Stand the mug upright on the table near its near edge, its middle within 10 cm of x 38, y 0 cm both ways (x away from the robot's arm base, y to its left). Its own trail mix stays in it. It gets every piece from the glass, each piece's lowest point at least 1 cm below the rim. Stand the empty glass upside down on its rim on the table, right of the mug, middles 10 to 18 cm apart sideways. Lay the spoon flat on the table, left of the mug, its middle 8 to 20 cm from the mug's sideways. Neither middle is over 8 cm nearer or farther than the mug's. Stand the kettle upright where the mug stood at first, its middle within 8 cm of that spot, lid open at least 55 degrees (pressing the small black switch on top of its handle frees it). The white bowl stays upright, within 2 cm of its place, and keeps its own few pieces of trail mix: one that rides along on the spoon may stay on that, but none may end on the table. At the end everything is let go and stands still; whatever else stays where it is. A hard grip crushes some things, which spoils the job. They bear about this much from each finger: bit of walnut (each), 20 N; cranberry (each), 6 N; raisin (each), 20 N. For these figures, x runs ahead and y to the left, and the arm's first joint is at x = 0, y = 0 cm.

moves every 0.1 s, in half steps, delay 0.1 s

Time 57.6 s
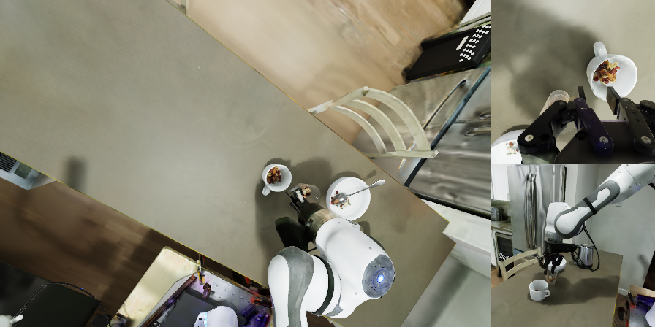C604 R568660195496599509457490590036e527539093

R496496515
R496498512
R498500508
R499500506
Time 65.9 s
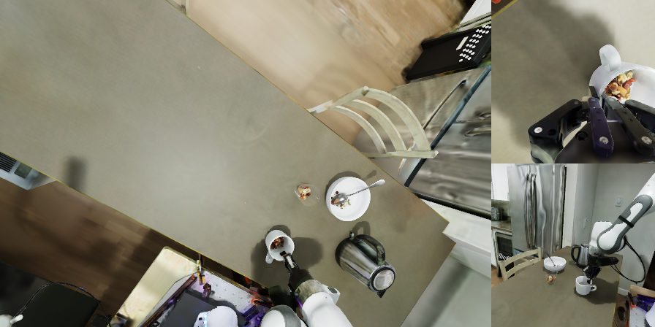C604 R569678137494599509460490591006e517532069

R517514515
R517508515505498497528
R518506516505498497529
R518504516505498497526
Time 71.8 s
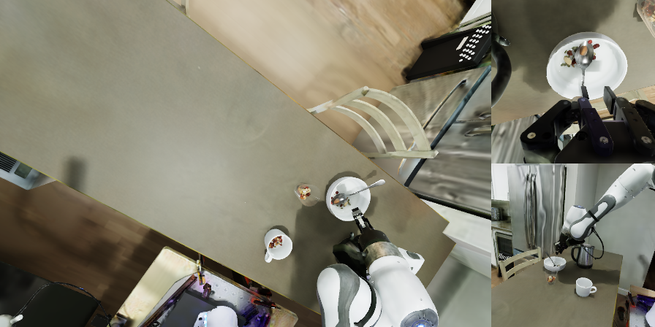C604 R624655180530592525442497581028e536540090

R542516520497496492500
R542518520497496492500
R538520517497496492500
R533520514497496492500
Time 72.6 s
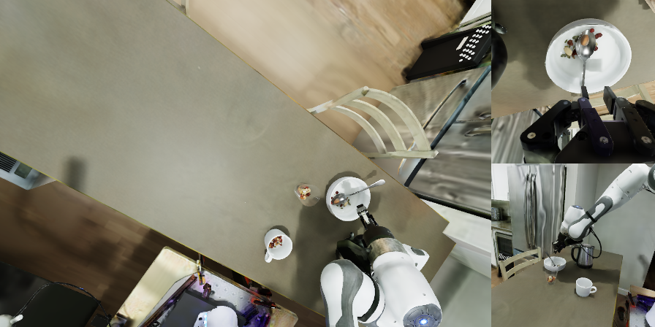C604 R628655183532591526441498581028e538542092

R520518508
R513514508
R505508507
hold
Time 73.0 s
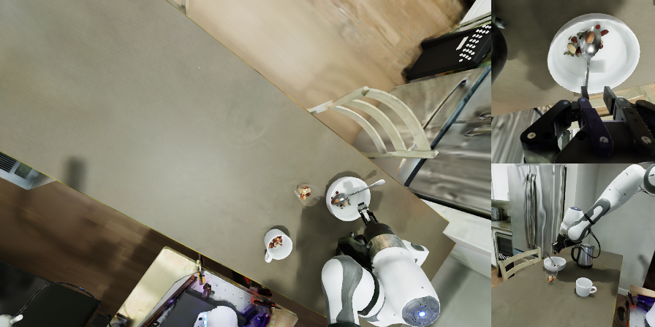C604 R631658183534591525440500580028e540543094

R497496499
R498494497
R497494495
R497496495
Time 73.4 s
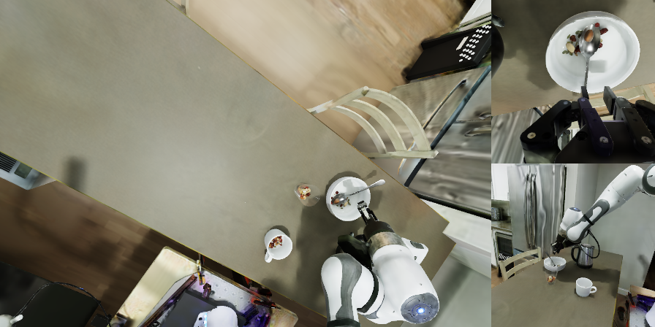C604 R631658184534591525440500580028e541544094

R497496495
R495496496
R495496496
R495496496
R495496496
R495498496
R494500495
R494502495
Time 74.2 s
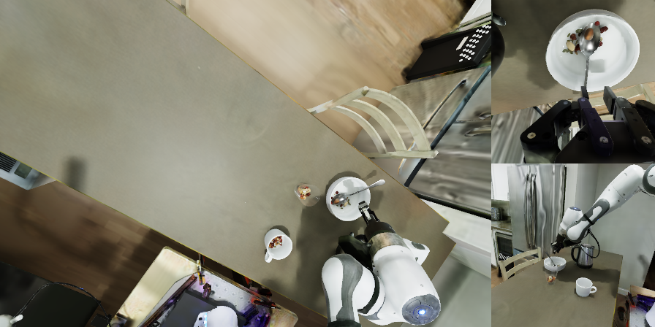C604 R632657184534591525440500580028e540544094

R495502496
R498502497
hold
hold
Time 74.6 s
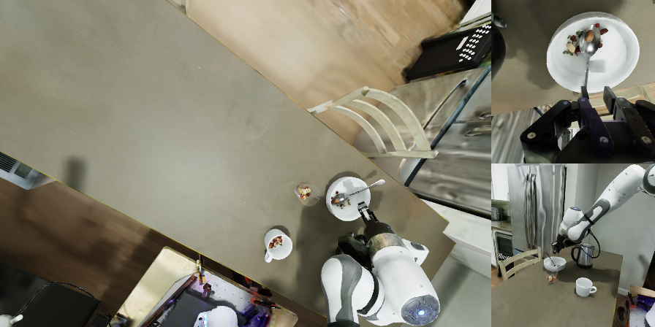C604 R631657184534591525440500580028e540543094

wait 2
R509526506500504500500
R519550514500506500500
R529576521500508500500
R537588530502508499500
R545584537502506496500
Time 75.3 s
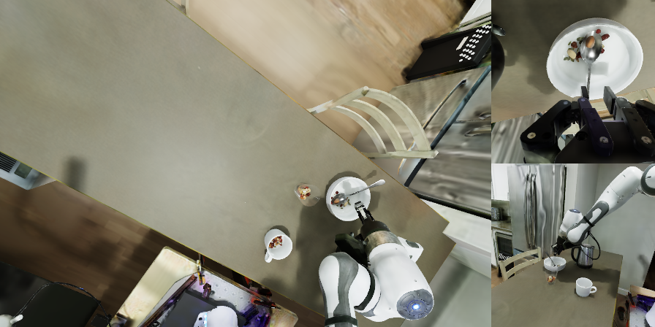C604 R631662183533591523443500582028e542545096

R542562537
R541550535
R538542535
R536538531
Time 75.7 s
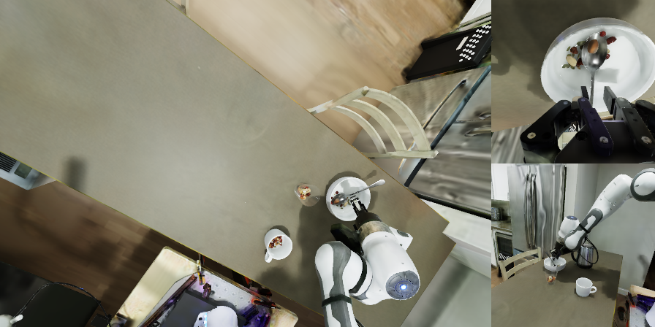C604 R634671185534592522445500583028e546550101

R535538530
R532536526
R530530526
R529528524
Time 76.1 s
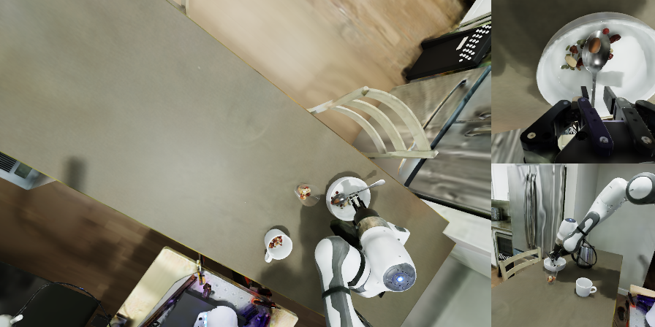C604 R635675186534591522445500583028e548553104

R529528524
R529530524
R527526522
R526522521
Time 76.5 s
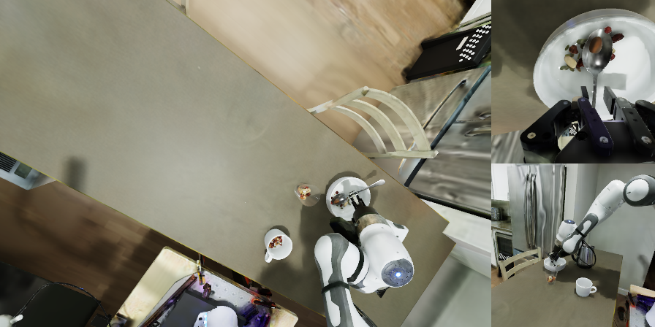C604 R636677187534591522445501583028e549554105

R522518519
R521514517
R521512517
R521512517503500498472
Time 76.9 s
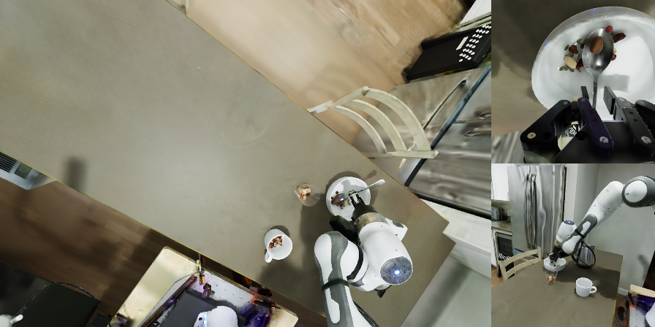C604 R637678188534591522445501583028e549555106

R517512515503500498472
R514510510502500499475
R508506504502500499486
R504502499500500500495
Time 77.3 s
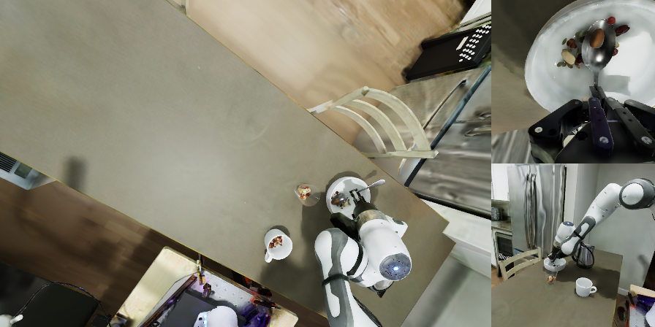C604 R639680190535591523445500583005e551557107

R501502497500500500495
R498502497
R498502497
R498502497
R498502497
R498502497
R498502497
R498502497
R498502497
R498502497
R498502497
R498502497
R498502497
R498502497
R498502497
R496502498
R496486498496500505496
R496470498494500509496
R495452496490500514496
R496434498488500518496
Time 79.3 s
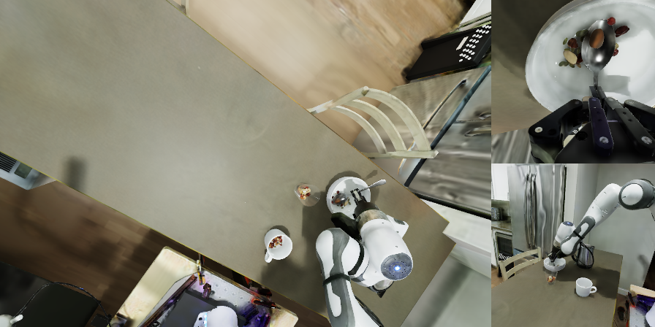C604 R640679189534591522445500584004e551557107

R495422503490498517496
R494414509491498516496
R492432510495496513496
R491450511497496509496
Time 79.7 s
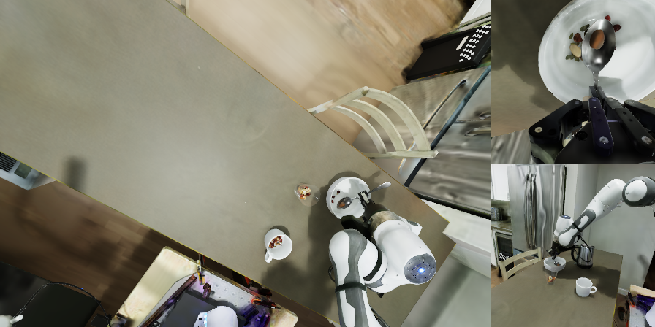C604 R640673188529594517446501584004e551555104

R491466511500496507496
R490474510499496506496
R490476510499496506496
R491476511501496504496
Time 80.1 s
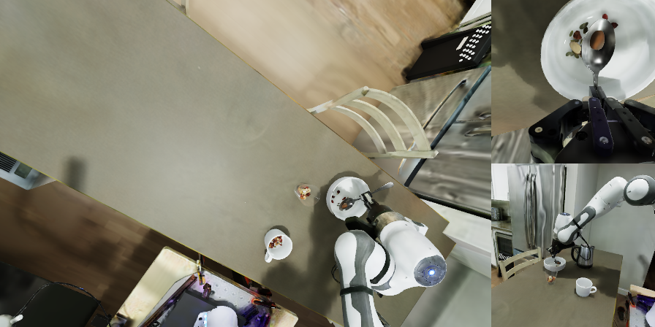C604 R640671188527595516446501584004e551554103

R492476510
R495480506
R497488499
R499496498
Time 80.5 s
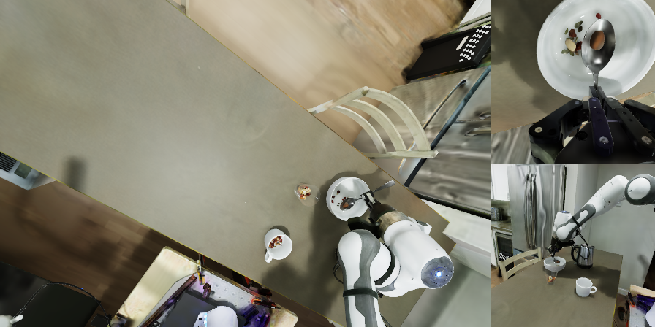C604 R639668190525595517445500583004e550554103

hold
R499504498
R499504498
R500504500
R500504500
R500504500
R500504500
R500504500
R500504500
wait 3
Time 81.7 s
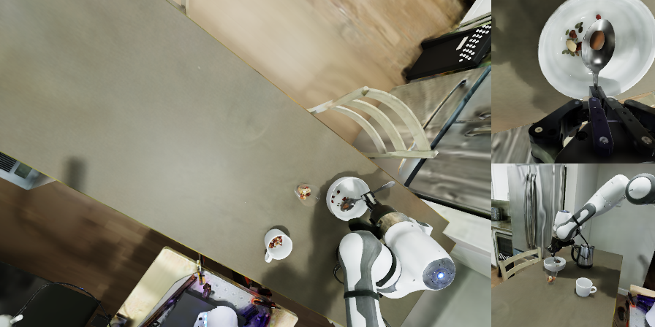C604 R639667189525595516445500583004e550553102

hold
R494470499496500508496
R487440499489500515496
R452418489486498522496
R418402483484496523496
R399422477488496518496
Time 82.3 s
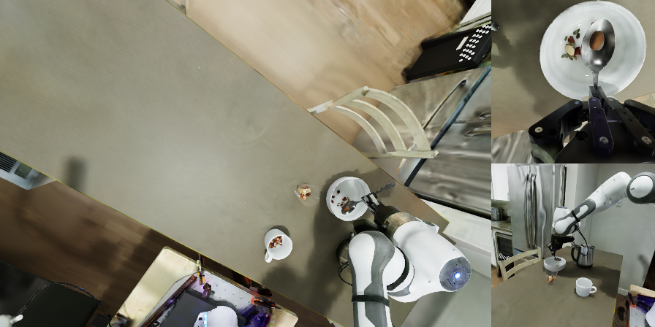C604 R636662189518598512445500584004e549552101

R393446471489496512496
R391472465491496508496
R416488465495498506496
R415490464496500505496
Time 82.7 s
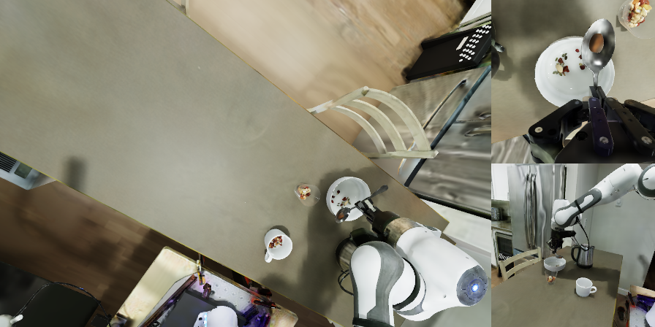C604 R622655187511599508442500581004e543546097

R412488463496502505496
R402484463495502503496
R418482469
R414484469497504502496
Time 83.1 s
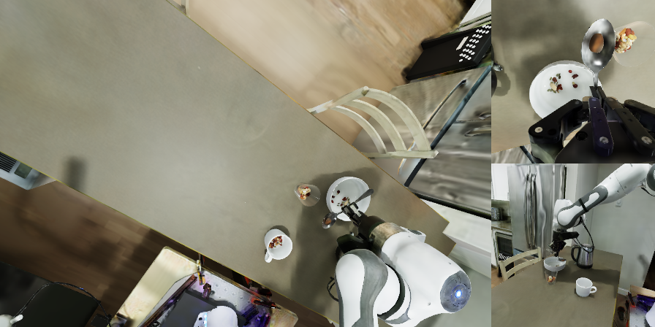C604 R610655184507600506440500580004e538542093

R411488466495504503496
R402490463495502503496
R420490468495504503496
R417494467495504503496
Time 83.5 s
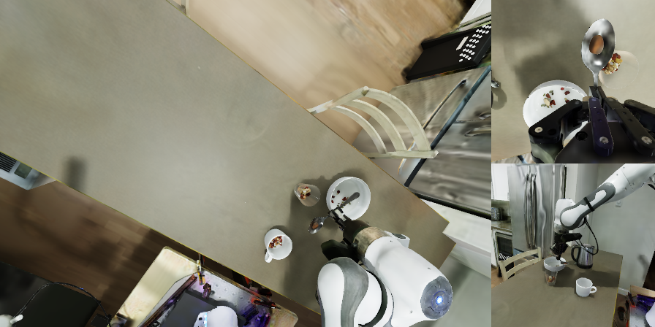C604 R599655181505600504439500579004e532539090

R414498466495504503496
R405502463496504505496
R421500469
R421504469497504502496
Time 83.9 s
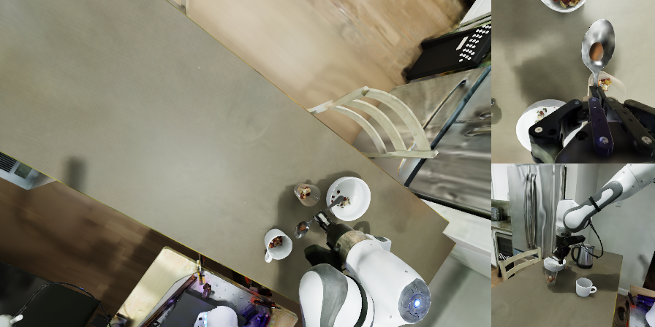C604 R587657178502600502438500579004e528537087

R421508469498502501496
R412514470498502501496
R431510477
R429514478500504500496
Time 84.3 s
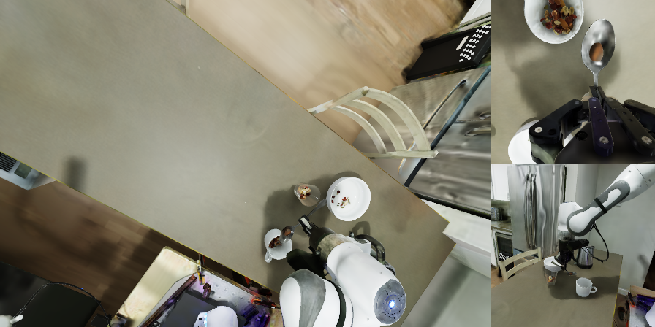C604 R575660174500600499437501578004e524535084

R428518479500504500496
R419526478501504502496
R434518482
R433520480502504499496
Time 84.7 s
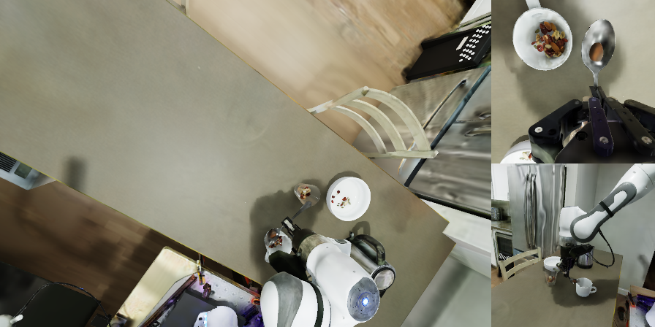C604 R564665172497600497436501577004e522535083

R430522480500504500496
R420526479
R435518483
R434520485503504501496
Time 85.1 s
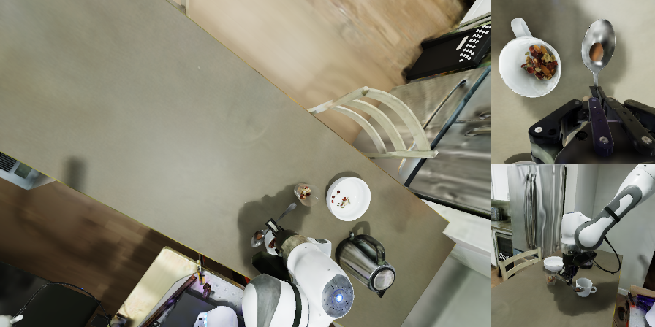C604 R554670169496600495436501577004e520534082

R432520481501504502496
R423526480
R438518484502504499496
R445528487502504499496
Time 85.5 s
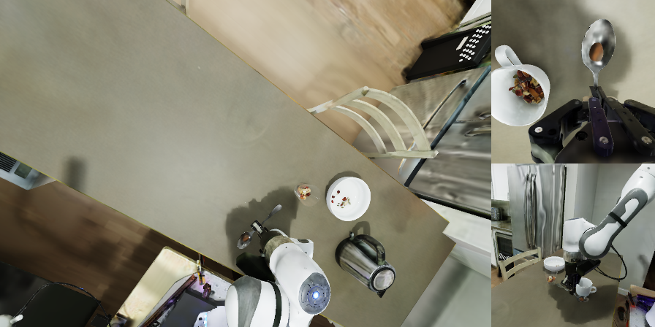C604 R544675166494600494435500576004e518534083

R454532490
R458538492502504499496
R465536495
R476536500
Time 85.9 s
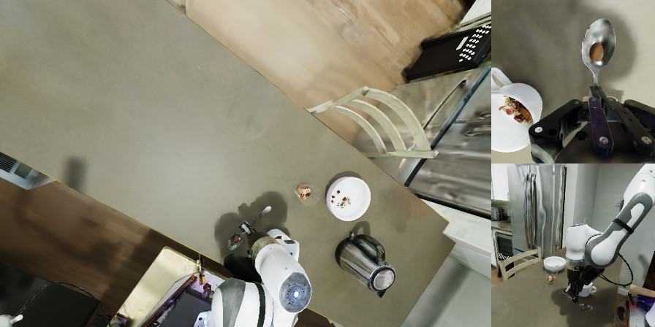C604 R537680164493600493435501576004e518535084

R486534505
R493530507
R496528508
R496524508
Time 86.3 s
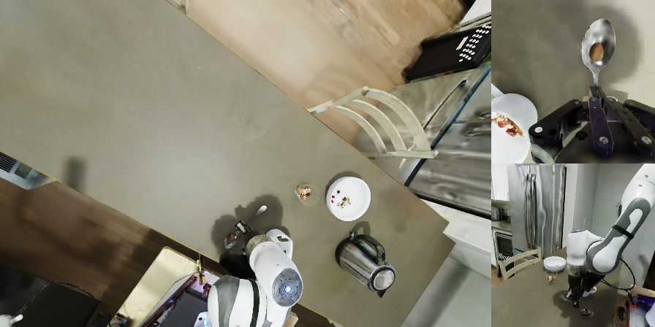C604 R535685163493600493435500576004e519536087

R498518508
R498516508
R500516507
R500518507
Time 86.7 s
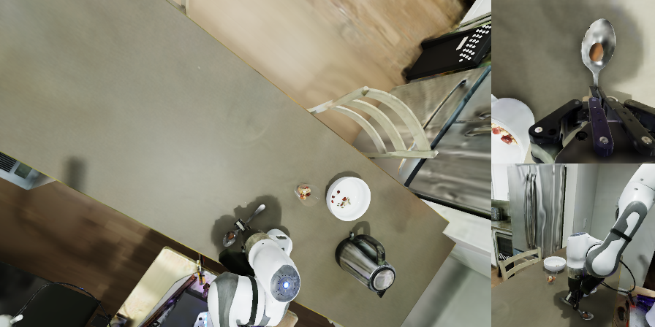C604 R534687163492599494435500576004e520537089

R500514507
R502508506
R503504508502502496528
R503502508502502496528
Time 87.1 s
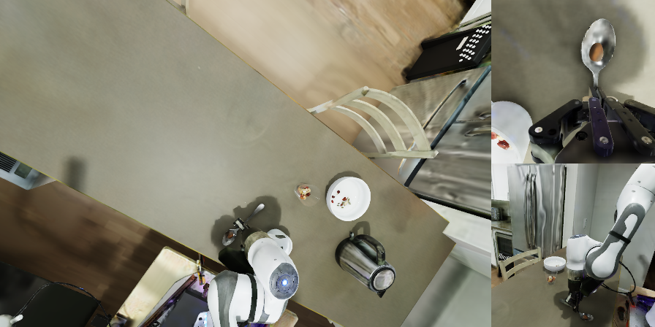C604 R534689163492599494435499576005e521537091

R503500508502502496525
R503500508502502496515
R503500505501502497506
R502502503
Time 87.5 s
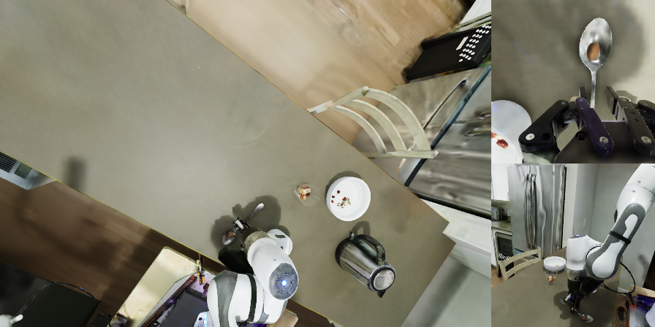C604 R534689164492600495436499577032e521537091

hold
hold
hold
hold
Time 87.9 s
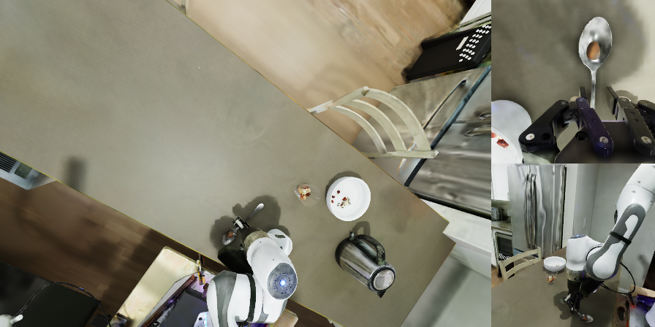C604 R534689164493600495436500577032e521537091

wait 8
R499470498
R499440498
R513410508502508489540
R526388514505516479540
R538400520507524468540
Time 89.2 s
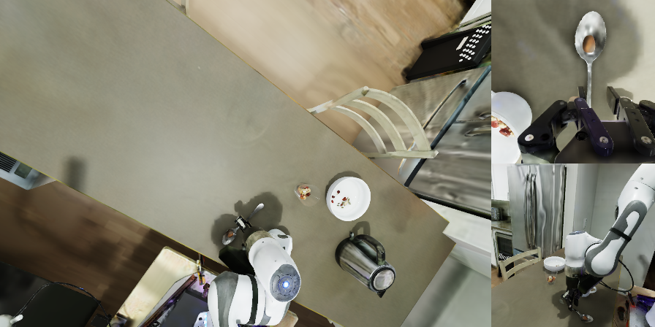C604 R536684167495600496438500578040e520536088

R545420520510528462540
R549444522511532459534
R550460524511534459524
R555466531511536459515
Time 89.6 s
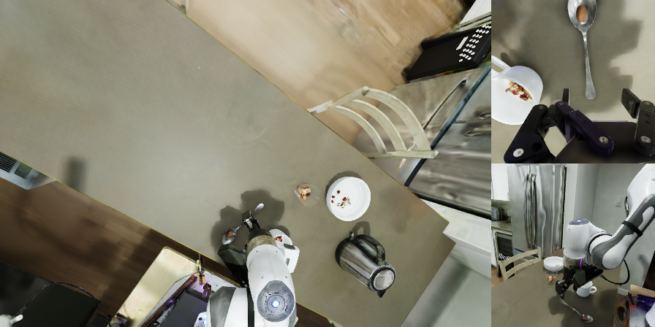C604 R543673172515599501449506586078e516534082

R558466535511536459505
R562468538511536459500
R563472539511536459500
R563474542511536459500
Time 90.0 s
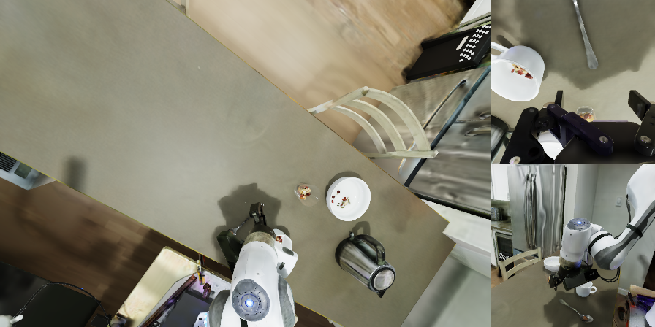C604 R551668177537593504467509594088e516534083

R561476543511536459500
R558476545511536459500
R552478544512534460500
R536486536507526471500
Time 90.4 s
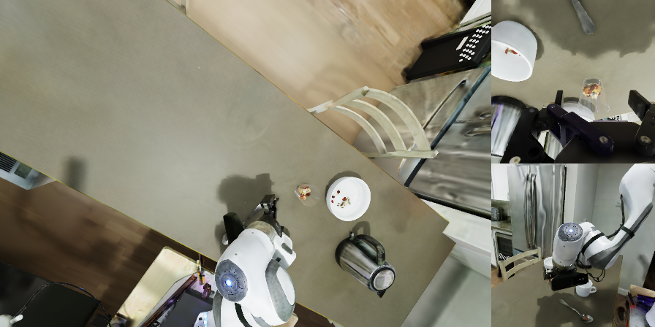C604 R561663183557582502486507599088e518536089

R530490530505522475500
R527490525504520478500
R525488522505518479500
R521490520502514482500
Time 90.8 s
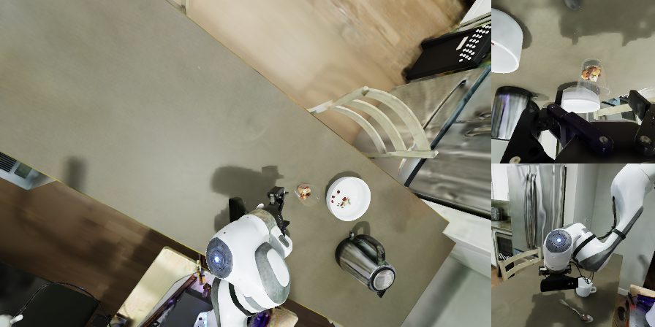C604 R567661188567574498498504600088e520539095

R516492513502512484500
R515494511501510487500
R514494510499510488500
R514492510499510488500
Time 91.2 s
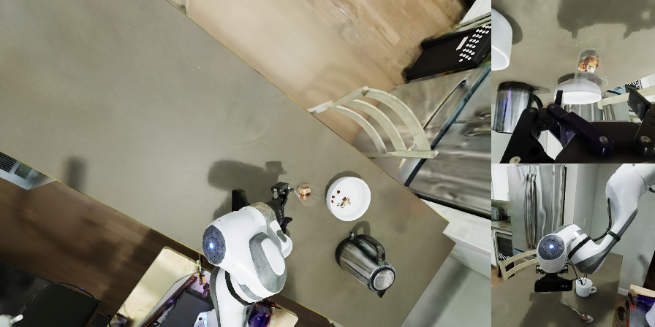C604 R569660190573569496504501600088e521541099

R514492510499510488500
R509496506499508491500
R506498501498504494500
hold
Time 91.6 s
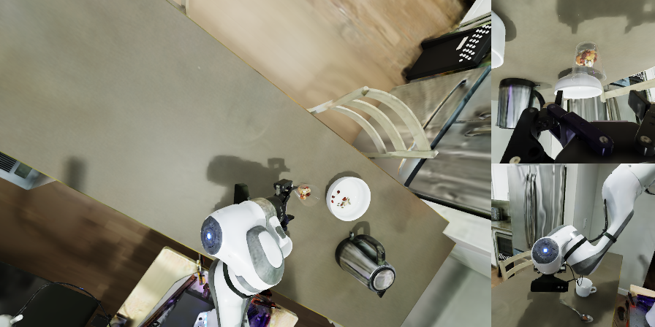C604 R571659192576565494508499600088e522542101

R502498496
R501498494
R501498494
R499498496
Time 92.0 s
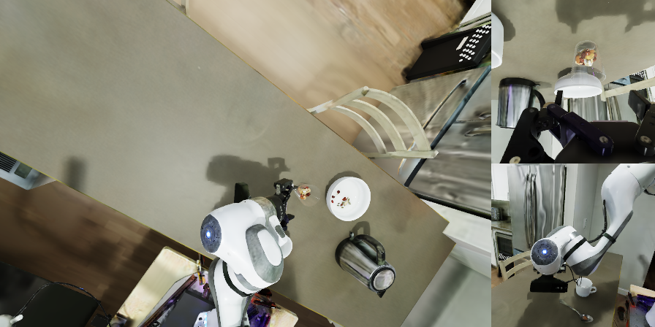C604 R571659192576564494509499600088e522543102

hold
hold
hold
hold
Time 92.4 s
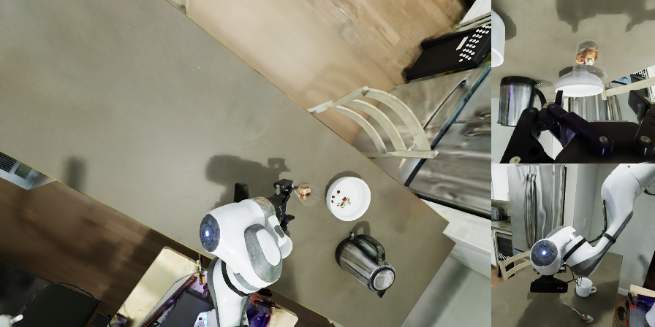C604 R571659192577564493509499600088e522543102

hold
R514524500
R527546501
R543568502
R550584509
R544580511
